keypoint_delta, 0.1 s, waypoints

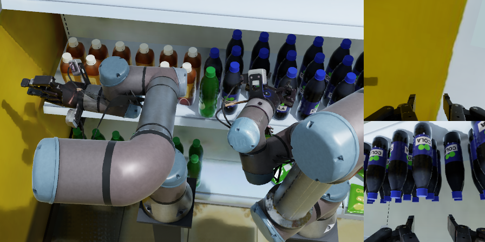R 281 1011 852, 44 29 85, -89 0 46, 54. L -429 983 804, -98 0 22, -4 -98 -19, 45. Camera 1792, 0 82 57, 100 0 0

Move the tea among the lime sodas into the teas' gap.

R500500500496500503504500498 L498544479505508532511518518
